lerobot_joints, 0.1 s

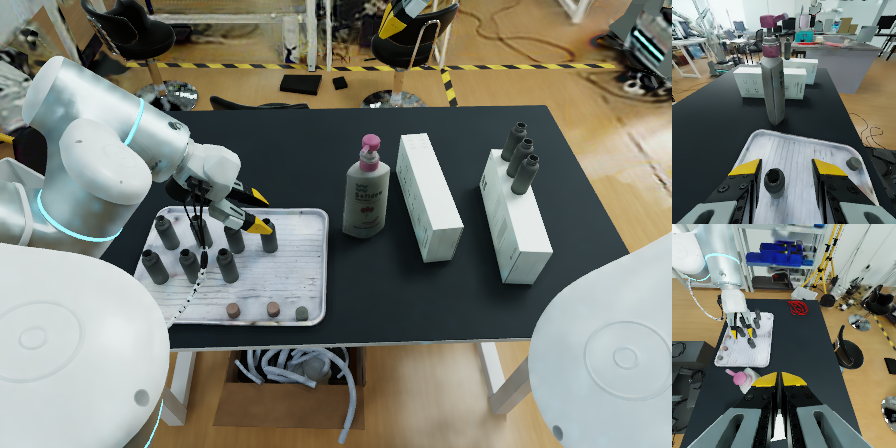R joints -137 65 3 97 -11 31 11, 825 -58 401, -1 57 -82, 100 2 0, 0. L joints 109 71 37 127 20 71 11, 655 157 128, 12 -69 -72, -98 -19 1, 56. Camera 125 32 757, 63 -1 -78, -1 -100 1
{"right_j1.pos": -136.8, "right_j2.pos": 65.1, "right_j3.pos": 3.1, "right_j4.pos": 97.4, "right_j5.pos": -11.2, "right_j6.pos": 31.0, "right_j7.pos": 11.2, "right_grip.pos": 0, "left_j1.pos": 109.0, "left_j2.pos": 70.8, "left_j3.pos": 36.8, "left_j4.pos": 127.4, "left_j5.pos": 19.7, "left_j6.pos": 70.6, "left_j7.pos": 11.4, "left_grip.pos": 40}

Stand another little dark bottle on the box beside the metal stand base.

{"right_j1.pos": -136.8, "right_j2.pos": 65.1, "right_j3.pos": 3.1, "right_j4.pos": 97.4, "right_j5.pos": -11.2, "right_j6.pos": 31.0, "right_j7.pos": 11.2, "right_grip.pos": 0, "left_j1.pos": 108.3, "left_j2.pos": 73.1, "left_j3.pos": 37.2, "left_j4.pos": 124.4, "left_j5.pos": 19.4, "left_j6.pos": 66.9, "left_j7.pos": 13.9, "left_grip.pos": 41}
